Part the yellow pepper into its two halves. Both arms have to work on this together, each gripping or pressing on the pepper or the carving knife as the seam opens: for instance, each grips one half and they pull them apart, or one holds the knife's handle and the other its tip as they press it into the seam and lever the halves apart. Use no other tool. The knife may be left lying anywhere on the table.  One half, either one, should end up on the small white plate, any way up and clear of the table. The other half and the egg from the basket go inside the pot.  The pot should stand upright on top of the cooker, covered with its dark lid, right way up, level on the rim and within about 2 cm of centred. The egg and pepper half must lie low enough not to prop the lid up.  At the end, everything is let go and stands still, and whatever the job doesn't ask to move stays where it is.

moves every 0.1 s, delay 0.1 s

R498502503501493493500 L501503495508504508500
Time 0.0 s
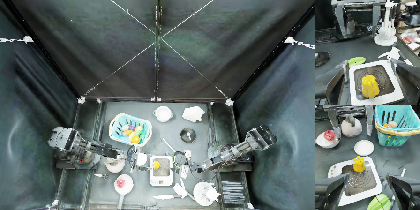C564 R526773287427564523471501404068 L501771285598515485484503401068

R496504506501485486500 L502506491517507516500
R491501509500482488500 L504502489523510519500
R489498509497482491500 L505499488524511519500
R488498506497480495500 L504499487524512520500
R487497506497480498500 L505498487524513520500
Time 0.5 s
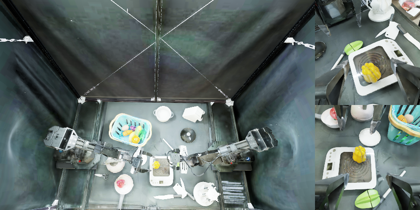C564 R527778290437578507500510400068 L502777283587547483470522407068

R486497506498480500500 L505497488524513519500
R485496506498480502500 L505499488524512519500
R485497507498479503500 L505500489525512520500
R484497509498478503500 L506501490525512520500
R481499509497473504500 L506501491524511520500
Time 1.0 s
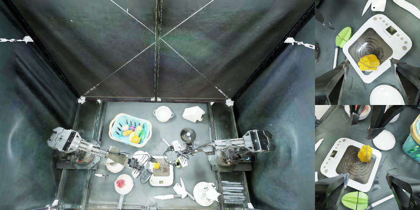C564 R523780293443580482543511410068 L503780278560580494441540430068

R479499509496468505500 L507500492524510520500
R476501510495462505500 L507500492524509521500
R474502509496458504500 L507500493523508521500
R474503506497456502500 L507500494523506521500
R474503503499454501500 L507498495523505520500
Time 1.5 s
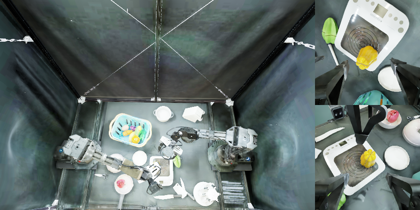C564 R516784296459577451584511447068 L504784276532593517421536451068

R475503501501453500500 L507499496522503520500
R476504500503452500500 L506498496521501520500
R476504496505452500500 L507498498520497520500
R476502492506452500500 L508498499520494520500
R484497491504469501500 L505494499512496512500
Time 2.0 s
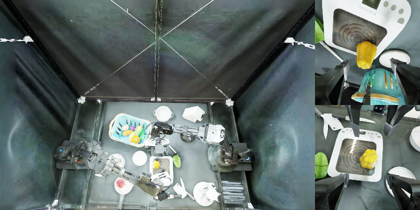C564 R506790297504579439598509518068 L507789275500588548409520463068

R493493494502486501500 L501490498505498504500
R496490498500496503500 L502487498
R496489501500499503500 L502488498
R496490499499499503500 L502489497
R496490500499499503500 L502489497
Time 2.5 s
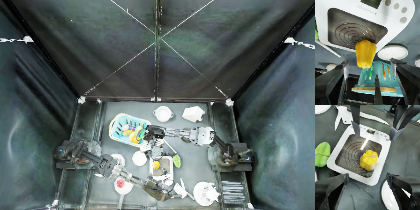C564 R504791295517581444593506537068 L507790276490583554409515461068

R497491500 L502491498
R498493500 L501492499
R499495500 L500494500
R499495500 L501495499
R499496500 L501495500
R499495500 L500496500
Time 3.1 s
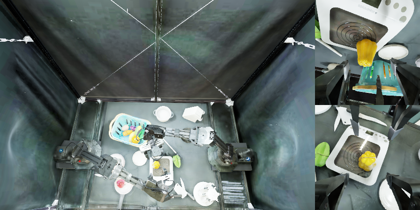C564 R503789295516581443592508538068 L508788275491583554409516462068

R500497501 L500496500
L500497499
hold
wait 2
R501509495 L501510505500499500500
R502518489500498500500 L501519511500498500500
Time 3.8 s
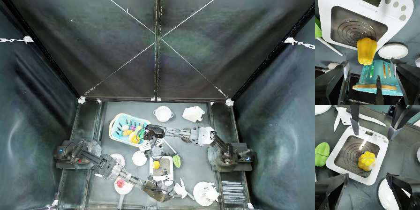C564 R503789295515581443592509537068 L508788275492584554409516462068

R505528482500497499500 L499529519500497501500
R508534477500496498500 L497533523500496501500
R508532477500497498500 L497529524500495501500
R508529481500498497500 L497524521501496500500
R507524486499499497500 L497518516
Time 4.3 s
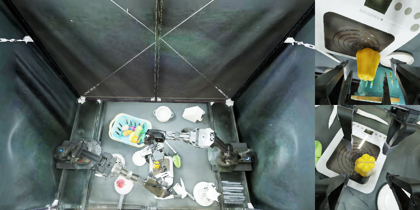C564 R504797289514582444591511540068 L507799281491584554410516460068

R507523489499499497500 L497514513
R507519491499499497500 L497509510
R507515493500499496500 L498506508
R506513494500499496500 L498505507
R506512495500499497500 L498504507
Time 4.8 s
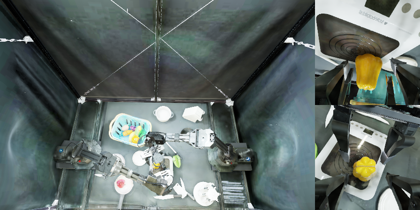C564 R504799288514581444591512540068 L507801282492584554410517460068

R506513495500499497500 L498503507
R506513495500499496500 L498503507
R505510495500499497500 L498503505
R503505497 L499502504
R501502499
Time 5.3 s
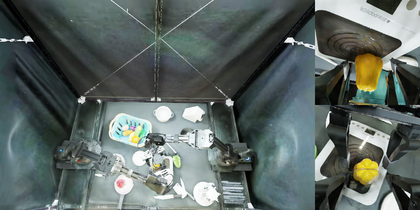C564 R505802286517581444591510541068 L507802284490584554411517458068

R500502501
hold
hold
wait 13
R500500500500500500460 L500499500500501500460
R500500500500500500460 L500500500500500501460
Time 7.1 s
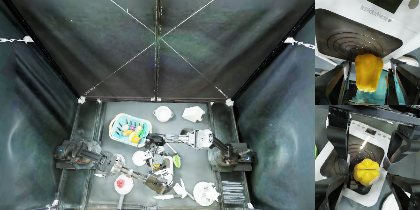C564 R505803286517581444591509541062 L506802284490583554411516458061

R501500500499500500460 L500500500500500500460
R500499499499500500460 L501500500500500500460
R500500500500500500460 L501500500500501500460
R500500500500500500460 L501500500500501500460
hold
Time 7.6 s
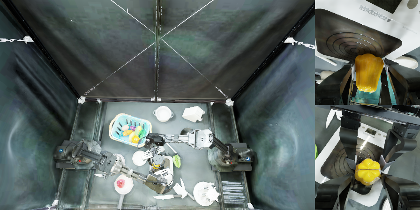C564 R506803286517581444591509541047 L506802284490584554411516458046

R499499502 L502499497
R498498504 L502497495
R496496508 L505496491
R493495512 L505495488
R491491518 L506492485
R490487522 L508487482
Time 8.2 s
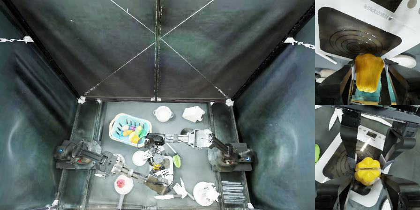C564 R505801287519580443590509542047 L508799283490584554411517457046

R491476521 L506481481
R491468518 L504477480
R493476512 L501487485
R496488507 L499498490
R497495505 L498507493
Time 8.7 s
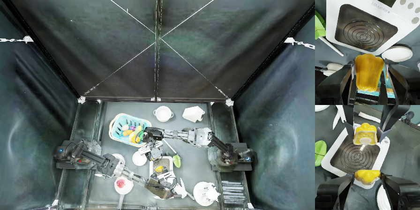C564 R503793293518580443591509541047 L511789278491584554411518458046

R497496504 L498508494
R497497504 L498508494
R497498504 L498508494
R498498503 L499507495
R499498503 L499504496
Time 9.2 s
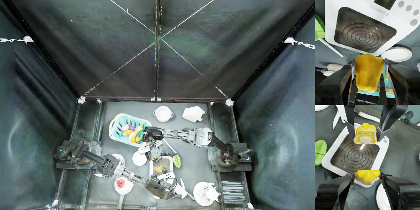C564 R502792293518581444591509541047 L510790277491584554411517458046

L499502498
hold
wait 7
R500479502504508500490 L491502506502486493490
R500459504508515499490 L483504513504473484490
R503447522510526497490 L480500516504466478490
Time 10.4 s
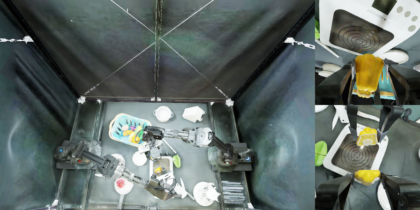C564 R502789295516582445593506535047 L508793277488583555416521450046

R508448539511533495490 L481496517504464475490
R512466559511540490490 L481497518503463474490
R515482569510544486490 L481498520503463474490
R517494572508546484490 L481498520502463474490
R517497571507546484490 L482499520501464474490
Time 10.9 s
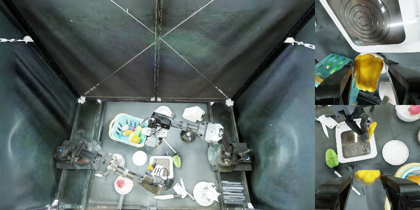C564 R506775319500590457594485469047 L498796283488583554476551417046

R516497571506546486490 L482499518501464474490
R515496571506546487490 L482500519501463474490
R514499572506546488490 L482500518500463474490
R514502572506546489490 L481500518500463475490
R514503572506546490490 L481501518499462476490
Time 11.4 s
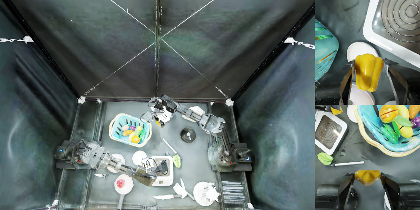C564 R513773350493595469542474413047 L490797290492586550546548425046

R515503572506546491490 L482502519499462476490
R513514567505545490490 L482502518498462477490
R512526562503543488490 L482502518498462477490
R509547536499537484490 L483506518498461478490
R505561512496531480490 L484510518498461479490
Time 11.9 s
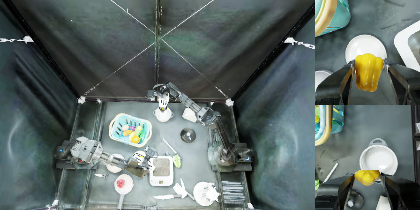C564 R518780376493597479475478406047 L482798295495589545590523463046

R503563495495518482490 L488516515498462481490
R502559486494505486490 L492520513498462483490
R501545486495499491490 L495521511499474490490
R502536488495498493490 L496520509501485497490
R502525492497499496490 L496519508501493502490
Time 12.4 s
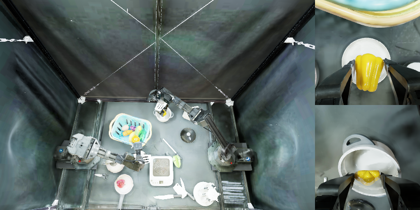C564 R521803375510595471450480416047 L479805300497592540599497514046

R501519493497499497490 L496518508502496504490
R500511494 L496512507501498504490
R499507495 L498508506501499503490
R499503497 L498505505
R498502497 L499504504
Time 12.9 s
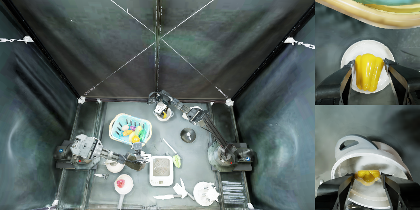C564 R522809374514594468449479417047 L478809301494591540598499518046

R498502498 L499504504
R498502498 L499504504
R498501497 L500502504
R499501498 L501501502
hold
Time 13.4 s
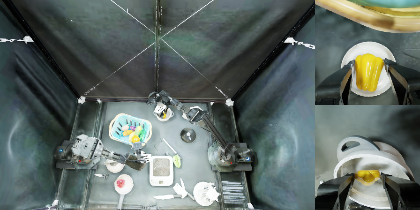C564 R521809373514594468450479416047 L478810302492591541598500519046

hold
hold
hold
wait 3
R499499501501499500514 L499500500500500500516
R499500501501499500506 L500500500500500500516
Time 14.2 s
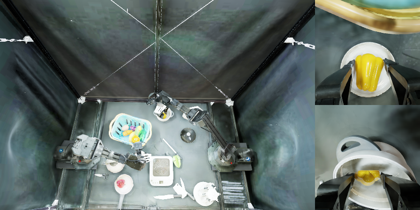C564 R522810373514594468450479416047 L478810302492591541598500518047

L500500500500500500513
hold
hold
hold
hold
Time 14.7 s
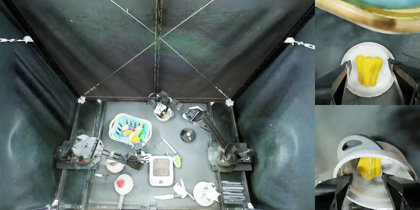C564 R522810373515594468450479416052 L478810302492591541598500518060

R498483505502501503500 L500484496499501495500
R496466509505501507500 L502468493498502491500
R498451520511504512500 L502448492496502485500
R503444529515507515500 L501437492495503481500
R519467539516511513500 L499430494494503479500
R532490546515514511500 L497430498494502478500
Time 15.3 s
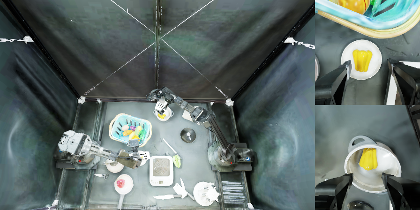C564 R521795380499598482448484416052 L480788301512592536596480517060

R528516534509511506500 L489439514495498480500
R526529529505511501500 L481449528497494483500
R525529526501511498500 L472469545498488489500
R525528523499511496500 L467486555499485494500
R526523523498511496500 L464498560500482497500
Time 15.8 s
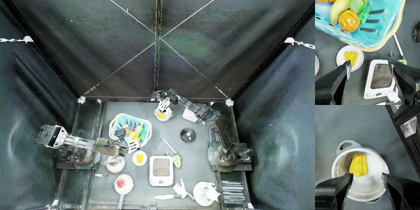C564 R521803382493599490449487415052 L471768314530589535587460530060

R525515523499510497500 L464501560501481498500
R525510523499510498500 L464503558501480500500
R526509523499510498500 L464504558501479500500
R526510523499510497500 L468519550500481506500
R526510523499510497500 L473534541498484511500
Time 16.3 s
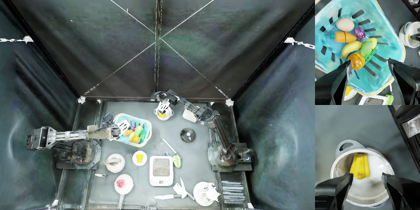C564 R521805382494599489449487415052 L455769340518588543572459555060

R526509524499510498500 L483553525495491518500
R526508524499510498500 L491564514494496523500
R526508524499510498500 L495559506494498521500
R526508524499510498500 L497548504494499517500
R526508524499510498500 L499526504497499509500
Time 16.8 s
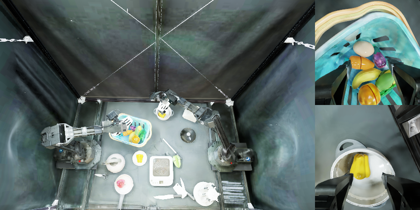C564 R521805382494599489449487415052 L450792348488592537575485564060

R525507524500510498500 L500512502499499504500
R526508524499510498500 L502504500
R526509524499510498500 L503502500
R526508523499510498500
R526509523499510498500
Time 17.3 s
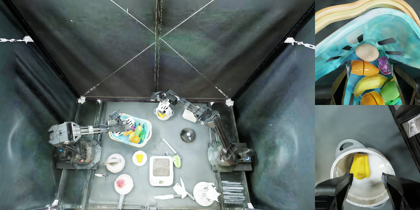C564 R521805382494599489449487415052 L450794348484592536575488565060

R526508523499510498500
R526507524499510498500
R526507523499510498500
R526507524499510498500
R525507523499510498500
R525507523499510498500
R525507523499510498500
R525507523499510498500
R525507523499510498500
R525507523500509498500
R525506523500510498500
R500500500500500500500
